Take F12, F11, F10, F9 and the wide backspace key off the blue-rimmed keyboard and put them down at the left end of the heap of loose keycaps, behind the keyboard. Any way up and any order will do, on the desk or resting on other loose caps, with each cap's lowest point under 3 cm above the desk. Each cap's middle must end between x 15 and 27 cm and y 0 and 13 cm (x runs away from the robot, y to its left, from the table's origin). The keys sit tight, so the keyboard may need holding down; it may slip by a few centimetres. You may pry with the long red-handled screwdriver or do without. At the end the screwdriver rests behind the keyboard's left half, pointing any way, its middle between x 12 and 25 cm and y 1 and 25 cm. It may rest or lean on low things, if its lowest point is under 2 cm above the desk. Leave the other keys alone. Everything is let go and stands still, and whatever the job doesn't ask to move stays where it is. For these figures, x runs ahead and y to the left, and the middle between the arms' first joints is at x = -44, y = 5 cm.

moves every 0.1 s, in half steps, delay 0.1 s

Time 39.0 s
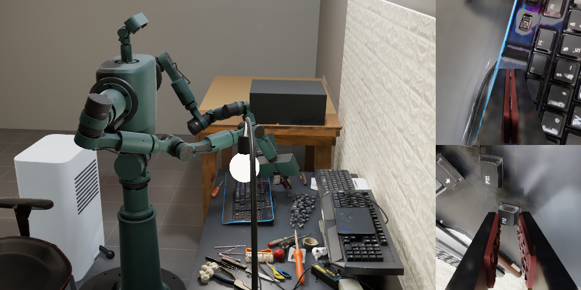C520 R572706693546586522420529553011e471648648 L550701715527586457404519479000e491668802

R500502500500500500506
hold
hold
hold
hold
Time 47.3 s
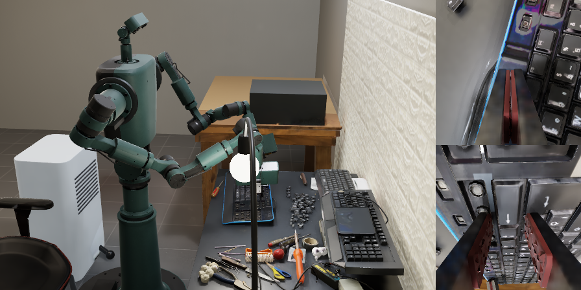C520 R539702671509590542400507506022e465665632 L550701715527586457404519479000e491668802

hold
hold
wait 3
R500502500500498500479
R500502500500498500479
R500500500500500500485
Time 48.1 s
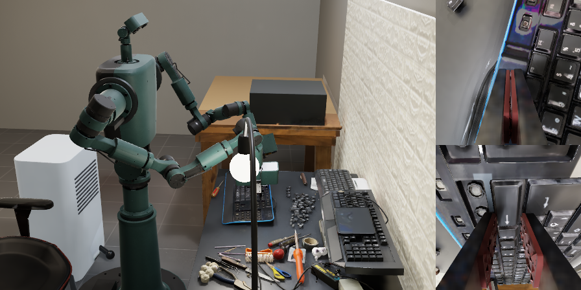C520 R538702671508591542400507506016e465665632 L550701716527586457404519479000e491668802

R500498500500500498485
R500496500500500500485
R500494500
R500490500
R500488500
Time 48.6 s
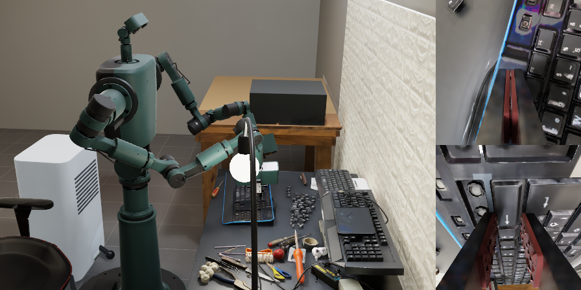C520 R538701671508591542400506506016e465665632 L550701716527586457404519479000e491668802

R500478500
R500470500
R502482500
hold
hold
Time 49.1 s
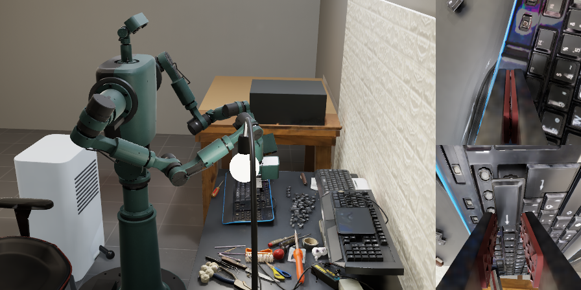C520 R539697671509591542400507506016e467663633 L550701716527586457404519479000e491668802

hold
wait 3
R515496510501506494490 L485482496500508502500
R532490521501512490490 L473460489501514506500
R569488541504526483490 L447462474499518508514
R599488557505536475490 L425470462497524508510
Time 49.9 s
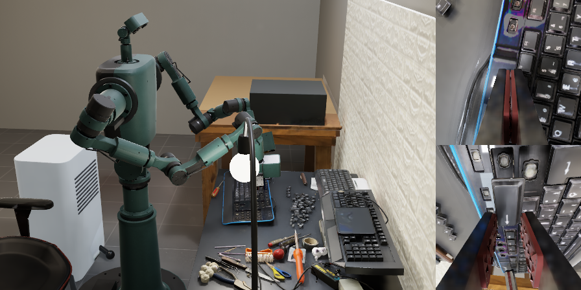C520 R547695676520589542403514518016e467662636 L543696714519587456402515488006e492667800

R612494568505540469490 L413484459497526510512
R617500573505544469490 L409494458497524510508
R604512565505538473490 L407498456499524508513e475522460
R593518556503532475490 L407496456499524508511e471524453
R558528536502522484490 L405496456497524510514
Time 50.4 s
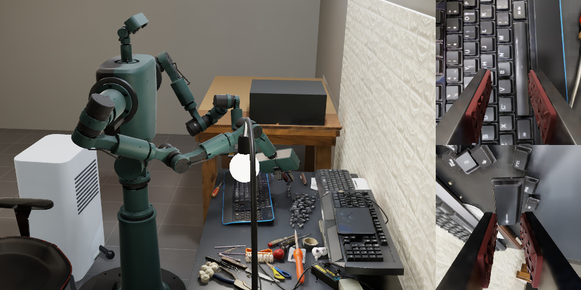C520 R577697693556577530423535553015e467656644 L518694703500588452401506511028e489669793

R530532519501510490490 L405498456497524510511
R513532509 L426498466499518508508
R502526502 L447498476499514506505e471516459
R500520498 L472498487498508502500e470516465
R500514500 L491498495
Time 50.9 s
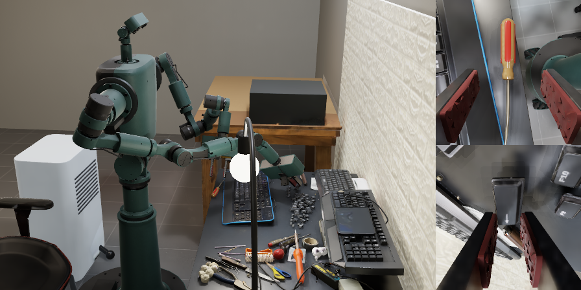C520 R580703696561574528427538557015e469653646 L501694695487587452404500527043e484672785

R500506500500500500514
R500500500500500500507
Le488506485
Le488506485
hold
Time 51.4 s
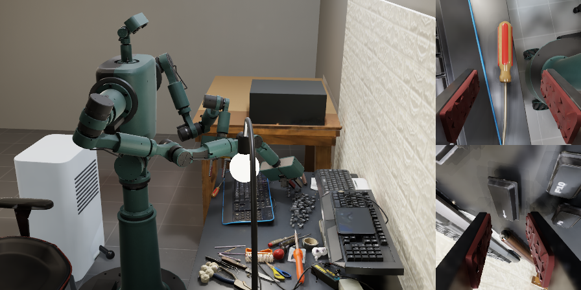C520 R580705696561574528427538557023e468653646 L500694695487587452404500527043e482673783

hold
hold
hold
R493476495 L498510480500498500492
R487454487 L496522462500498500492
R472458463 L496530460500500500490
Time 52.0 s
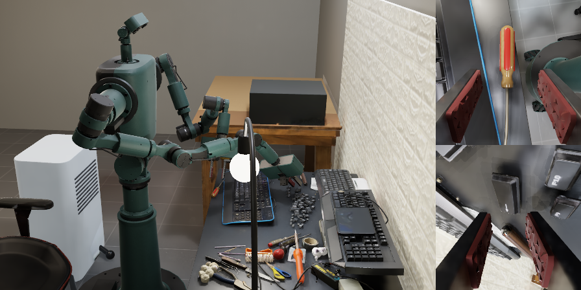C520 R579699695561574528427539557023e466656645 L500696691487587452403500526037e480674781

R457468440 L496534462500500500493e470508463
R452478431 L495538476e465516472
R450488427 L495540489
R450486427 L500528496
R447490425 L500514500
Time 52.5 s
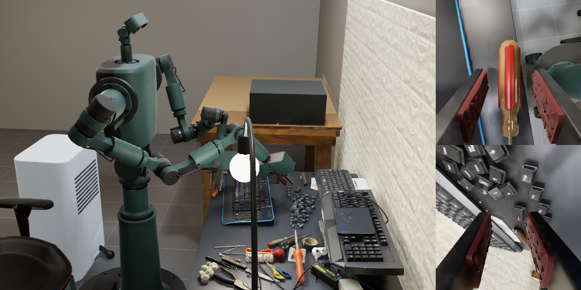C520 R566693676561574528427539556023e457668641 L499705685487587452403500526031e475676776

R459492440 L500506500500500500469e480508484
R469494455 L500502500500500500469e478506480
R483496478 L498496498500500502484
R497500494 L498490500500500500485
L500472500500500500485
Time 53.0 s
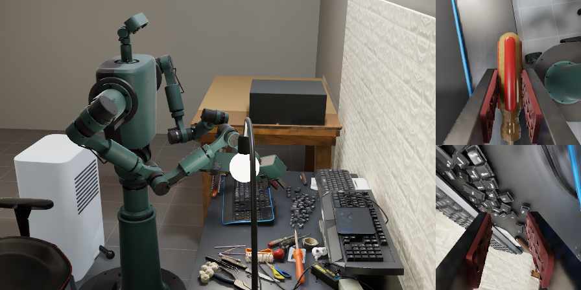C520 R559692666561574528427539557023e451674638 L499706685487587452403500526015e472677774

L500456500
L500472498e494494481
L502494500e489500487
hold
hold
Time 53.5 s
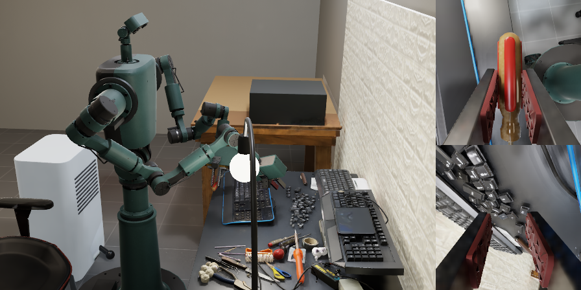C520 R559692666561574528427539557023e451674638 L499699685487586452403500526015e473675771

hold
L523482507500496500490
L546466517500492500490
L578470531500488500490
L601478539500484500490
L609488542500484498490
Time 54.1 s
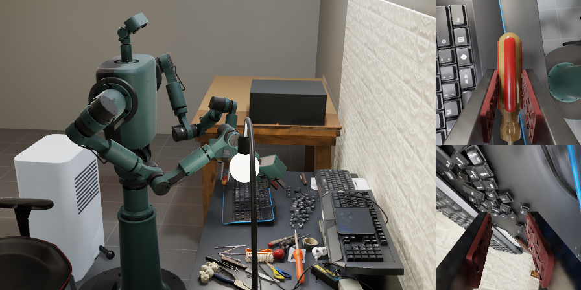C520 R559692666561574528427539557023e451674638 L512694690490587451402499519015e478672772

L612496544500484498490
L612498544500484500490
L611500542500484500490
L614498544500484500490
L614498544500484500490
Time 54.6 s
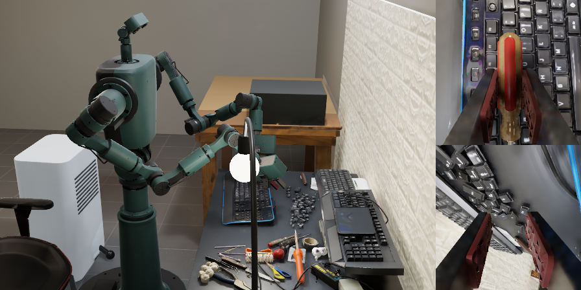C520 R559692666561574528427539557023e451674638 L542695702498587450400500504015e490663777

L613498542500484498490
L612498544500484498490
L591516536500486500490
L574530528500488500490
L548540519500490500490
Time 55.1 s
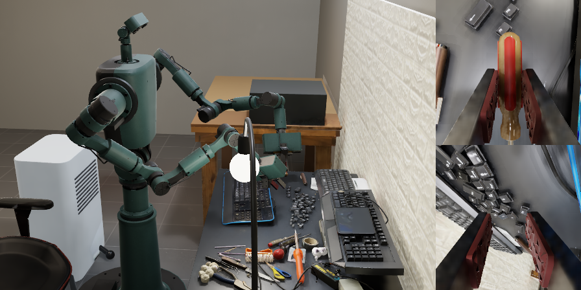C520 R559692666561574528427539557023e451674638 L571700714505587451401499489015e501648781

L529544511500492500490
L513532505
L502518502
L502506500500500500519
L500500498500500500519
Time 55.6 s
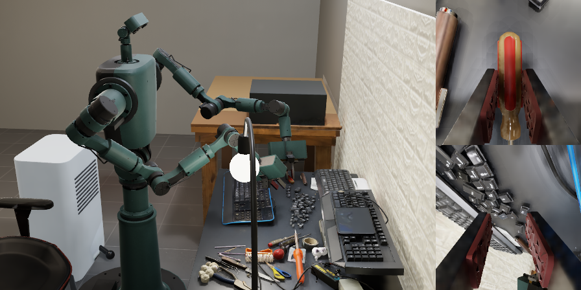C520 R559692666561574528427539557023e451674638 L575706715507587451401500486022e503645781

L500500498500500500511
hold
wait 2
L496480504
L495460509
L486452518
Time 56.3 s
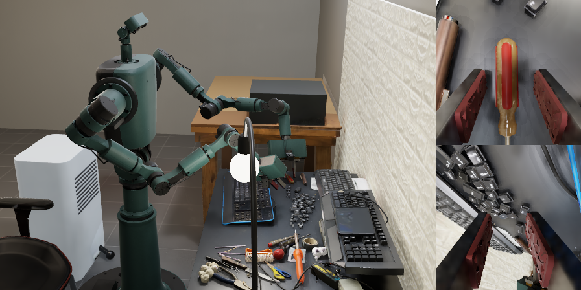C520 R559692666561574528427539557023e451674638 L575701715507587451401500486033e502647782

L477446529
L466454536
L462456538
L468470534
L477478527
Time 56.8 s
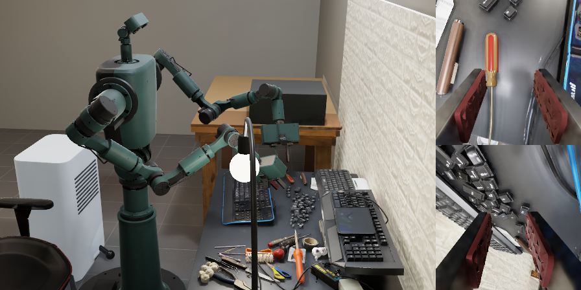C520 R559692666561574528427539557023e451674638 L567689723507587451401500486033e500653787

L487488513
hold
hold
hold
hold
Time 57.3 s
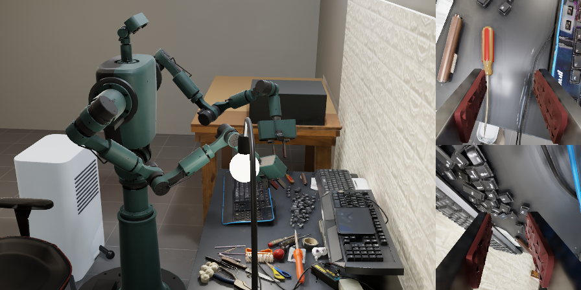C520 R559692666561574528427539557023e451674638 L565687726507587451401500486033e499655789

hold
hold
hold
hold
hold
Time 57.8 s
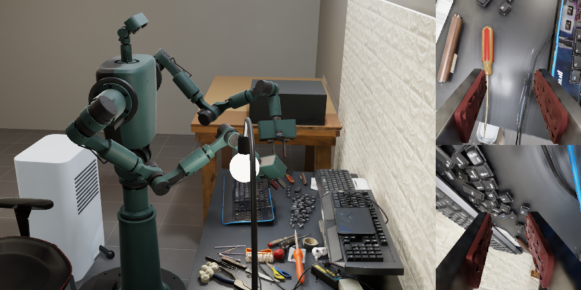C520 R559692666561574528427539557023e451674638 L565687726507587451401500486033e499655789

hold
hold
hold
hold
hold
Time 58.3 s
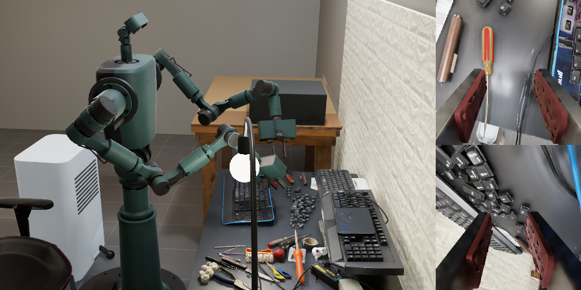C520 R559692666561574528427539557023e451674638 L565687726507587451401500486033e499655789

done
